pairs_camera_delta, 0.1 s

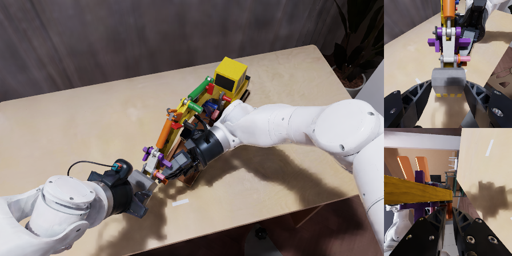R -65 124 725, -82 52 -24, 8 51 86, 11. L -127 140 696, 32 2 95, 83 48 -29, 56. Camera 819, 0 -54 -84

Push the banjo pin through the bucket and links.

R: position x=+0 y=+0 z=+0 rotation rx=+0.1 ry=+0.0 rz=+0.0 grip=-11 | L: rotation rx=-0.1 ry=-0.1 rz=+0.0 grip=-35
